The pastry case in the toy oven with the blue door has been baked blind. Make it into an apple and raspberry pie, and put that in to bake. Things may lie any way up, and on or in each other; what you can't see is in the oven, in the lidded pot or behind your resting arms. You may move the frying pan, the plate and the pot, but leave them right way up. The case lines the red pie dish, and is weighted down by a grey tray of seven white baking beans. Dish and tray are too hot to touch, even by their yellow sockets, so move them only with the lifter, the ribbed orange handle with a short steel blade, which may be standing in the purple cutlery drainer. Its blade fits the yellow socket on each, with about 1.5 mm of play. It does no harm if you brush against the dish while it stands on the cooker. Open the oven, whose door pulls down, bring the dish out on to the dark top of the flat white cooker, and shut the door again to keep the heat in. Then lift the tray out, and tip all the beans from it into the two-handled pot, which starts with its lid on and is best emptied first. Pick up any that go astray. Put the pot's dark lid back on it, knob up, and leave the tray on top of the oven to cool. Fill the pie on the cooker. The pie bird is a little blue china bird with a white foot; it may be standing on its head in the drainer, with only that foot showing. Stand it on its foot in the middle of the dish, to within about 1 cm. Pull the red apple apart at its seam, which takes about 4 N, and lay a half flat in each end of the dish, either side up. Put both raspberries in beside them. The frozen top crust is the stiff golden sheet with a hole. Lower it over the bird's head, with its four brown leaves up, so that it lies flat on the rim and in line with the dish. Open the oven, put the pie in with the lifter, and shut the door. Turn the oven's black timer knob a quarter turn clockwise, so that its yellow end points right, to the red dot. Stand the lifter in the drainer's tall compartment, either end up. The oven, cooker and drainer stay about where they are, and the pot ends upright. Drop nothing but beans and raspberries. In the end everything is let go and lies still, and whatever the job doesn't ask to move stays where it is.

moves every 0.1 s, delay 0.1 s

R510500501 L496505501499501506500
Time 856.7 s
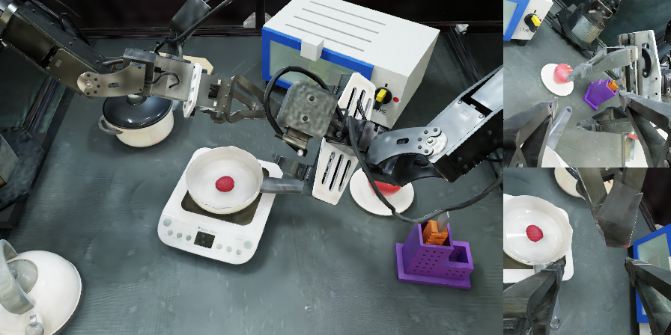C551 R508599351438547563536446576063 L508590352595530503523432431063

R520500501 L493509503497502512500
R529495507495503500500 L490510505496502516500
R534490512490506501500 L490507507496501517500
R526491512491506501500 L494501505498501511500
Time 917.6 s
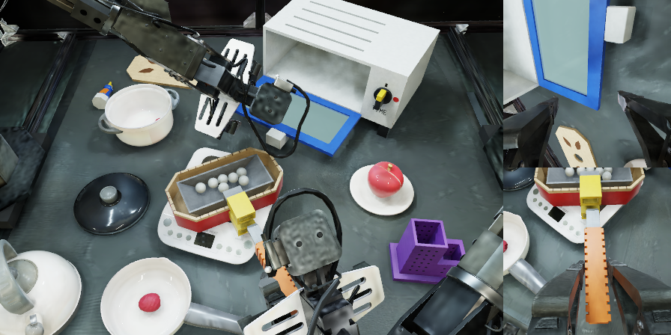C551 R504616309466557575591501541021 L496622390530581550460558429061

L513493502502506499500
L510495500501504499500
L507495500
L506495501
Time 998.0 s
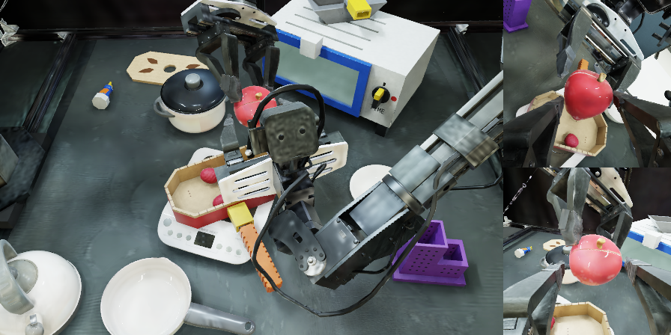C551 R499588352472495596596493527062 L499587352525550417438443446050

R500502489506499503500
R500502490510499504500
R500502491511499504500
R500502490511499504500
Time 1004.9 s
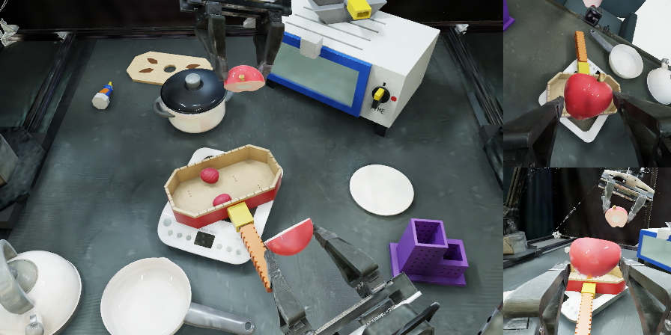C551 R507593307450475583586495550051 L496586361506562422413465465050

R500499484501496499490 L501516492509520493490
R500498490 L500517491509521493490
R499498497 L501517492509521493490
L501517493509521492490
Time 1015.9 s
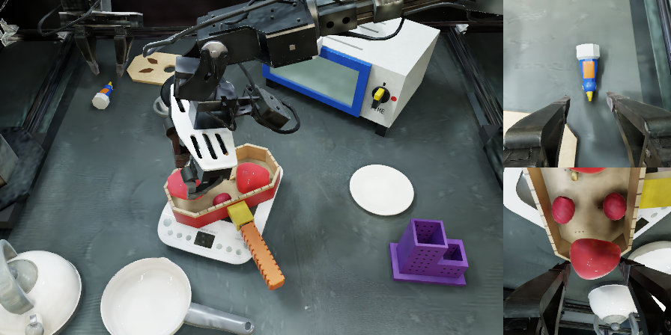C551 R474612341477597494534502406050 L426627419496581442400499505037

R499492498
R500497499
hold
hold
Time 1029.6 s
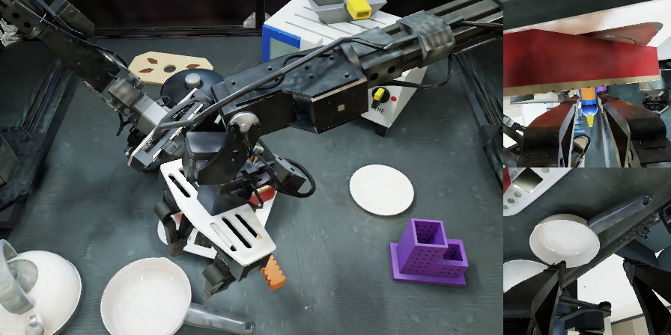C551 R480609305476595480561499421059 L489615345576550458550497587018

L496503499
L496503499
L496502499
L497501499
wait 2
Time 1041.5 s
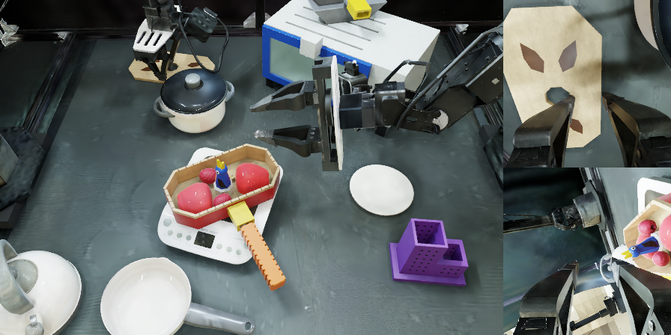C551 R498595356404521521514594470033 L453632426500600500478500402027

R515501520520507503500 L503466508499496498500
R514502517518506502500 L505457504499493497500
R510504511512504501500 L505466502500494497500
R506507505507502499500 L508468495500493498500
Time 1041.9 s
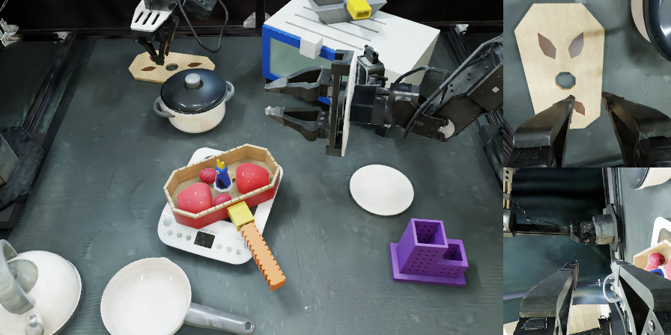C551 R503592363406509532505599489033 L453623428500600498482498402027

R503509501504500497500 L512466487499492498500
R503510499503499497500 L512470488500494497500
R503510499502499497500 L515473480500495497500
R502509499502499497500 L517475474500493497500
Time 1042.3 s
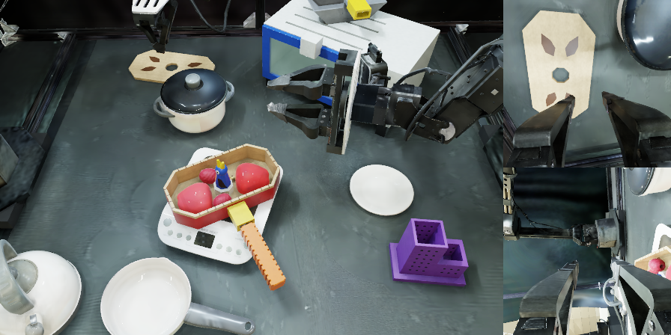C551 R503592364406507534505600492033 L456615424501600496491496400027

R502507500 L515480477500495497500
R501505500 L516483474500496497500
R501503500 L515486470499495498500
L513488474499497498500
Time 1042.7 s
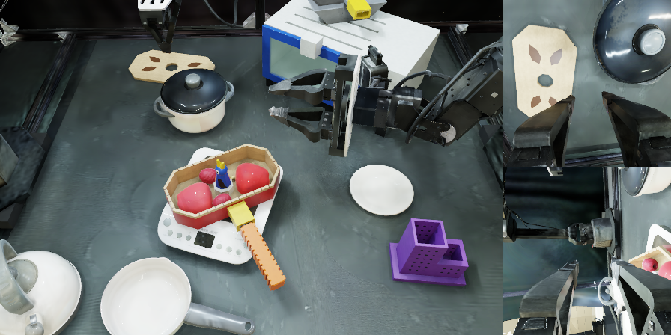C551 R504594363406509533507600494033 L461610416503600496499496400027

L513491469499498498500
L513492466499496498500
L511493472500497498500
L511494469500498499500
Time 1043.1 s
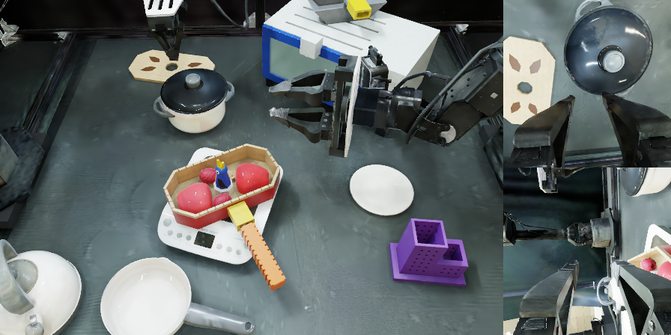C551 R504594363406509533507600494033 L465607406505600495503495400027

L512495466500497499500
L509496472
L510495469
L511494466500498499500
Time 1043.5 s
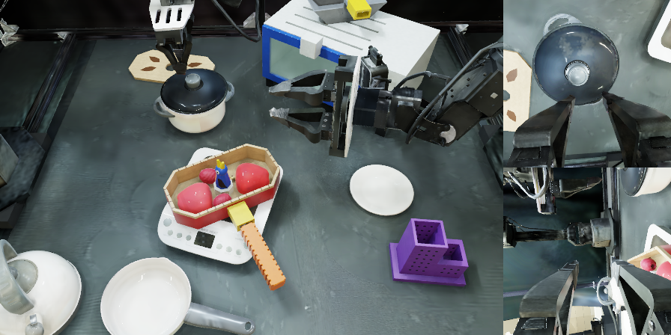C551 R504594363406509533507600494033 L469606395506600495506494400027

L509495471
L510494469
L510493467499499499500
L508493473
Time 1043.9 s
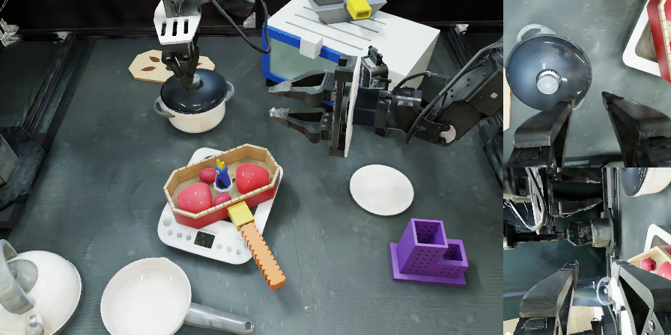C551 R504594363406509533507600494033 L473605385506600494509494401027

L508492473500500499500
L508490477
L508489478
L508490480500500498500
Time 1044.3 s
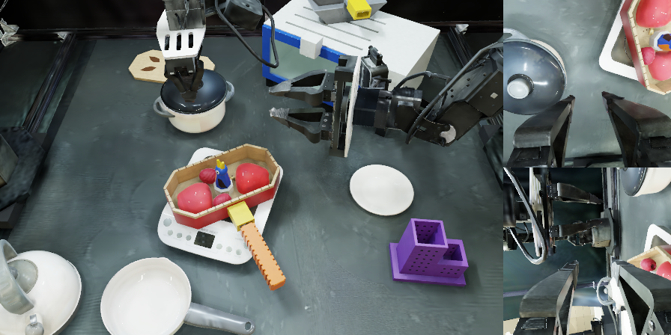C551 R504594363406509533507600494033 L475604376505600493510493401027

L507491487
L505491490
L505491492
L505491491
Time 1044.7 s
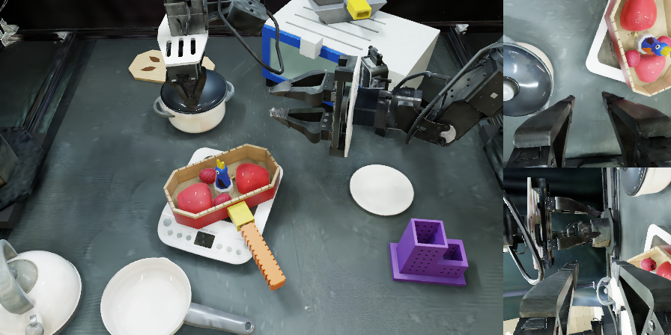C551 R504594363406509533507600494033 L476603371505600493510493401027

L505491491
L505491492
L505491491
L504492493
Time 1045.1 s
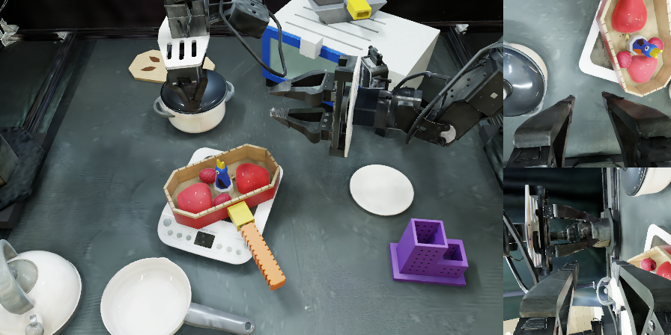C551 R504594363406509533507600494033 L477602369506600493510493401027

L504493495
L503494498
L503494499
L503494499
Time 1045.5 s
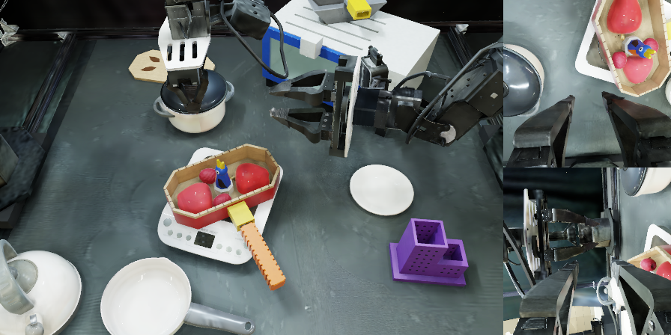C551 R504594363406509533507600494033 L477601367506600493510492401027

L503494499
L502495500
L501497500
L501498500
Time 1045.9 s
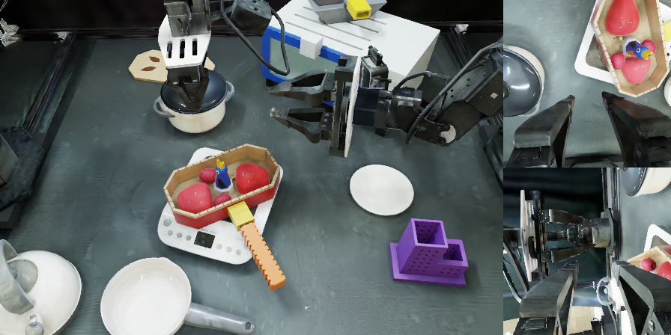C551 R504594363406509533507600494033 L478600367507600493510493401027

hold
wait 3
L496501509501501500500
L493502518501502500500
L487503530501504501500
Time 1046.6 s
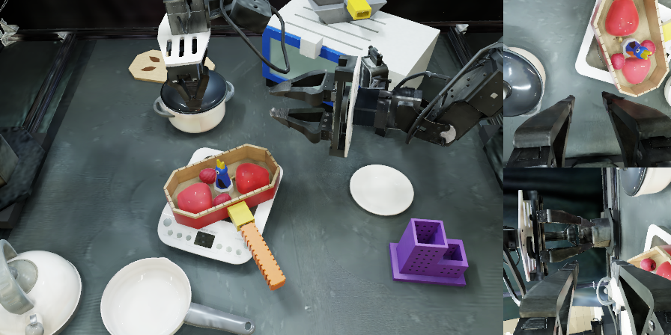C551 R504594363406509533507600494033 L478599368508600494508493401027

L483505539501504502500
L482504539501504503500
L481505538501505503523
L480504538501505503523
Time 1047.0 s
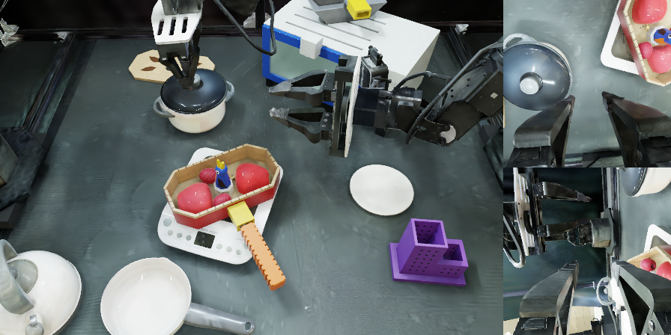C551 R504594363406509533507600494033 L474599380507600495502495400031

L480504538501505503514
L480507539500505503500
L480509539500505503500
L480510538500505503500
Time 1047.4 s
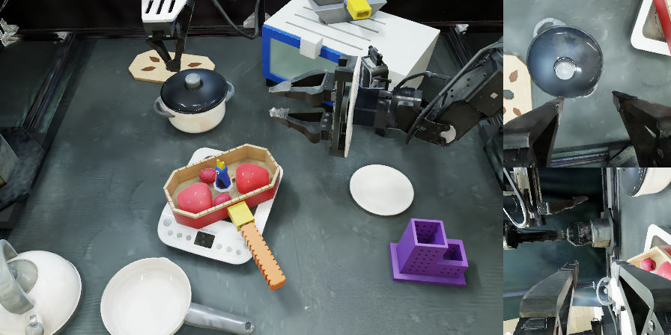C551 R504594363406509533507600494033 L468599393505600497495497400050

L481516536500505503500
L482520536500505503500
L483522534500504503500
L482528533500504503500
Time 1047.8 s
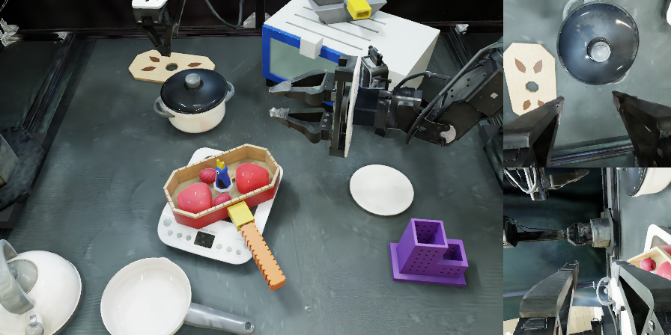C551 R504594363406509533507600494033 L463602407504600499488499401050

L483532530499504503500
L484533529499504503500
L484533525499503503500
L486532519499503503500
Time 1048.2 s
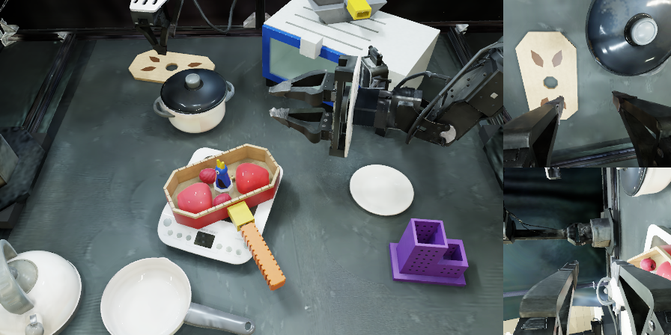C551 R504594363406509533507600494033 L459610418503600500483501402050

L488529514499502503500
L490525511499502502500
L490522508
L491517504
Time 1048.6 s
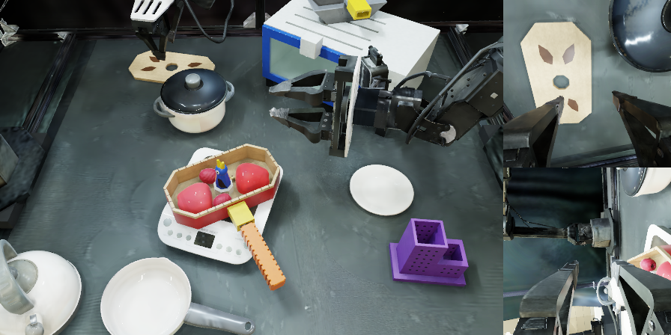C551 R504594363406509533507600494033 L457617424502600501480502402050

L492516503498500502500
L492515503498501502500
L492515502498501503500
L491515502498500502500
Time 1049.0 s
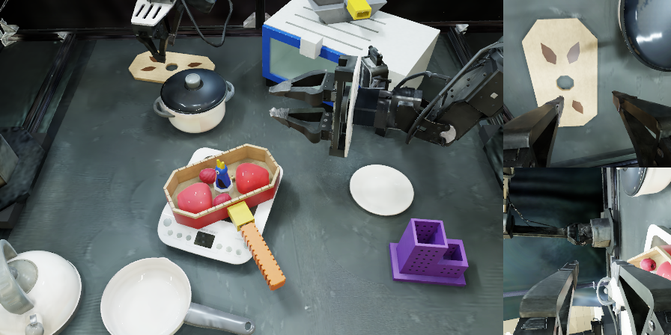C551 R504594363406509533507600494033 L456620426502600501479502402050

L492515503
L492515503498501502500
L493512500
L494509498
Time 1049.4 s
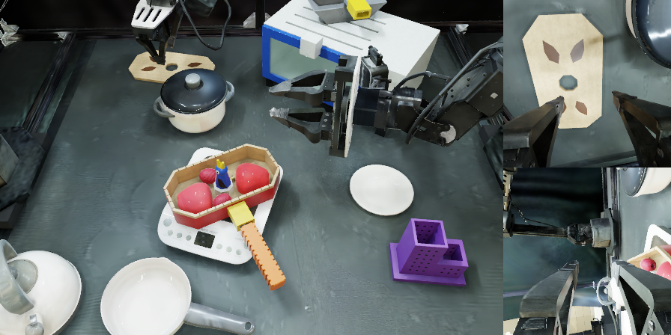C551 R504594363406509533507600494033 L455622427501600501478502402050

L495507498
L494507498
L494507498
L494507498
L495506498
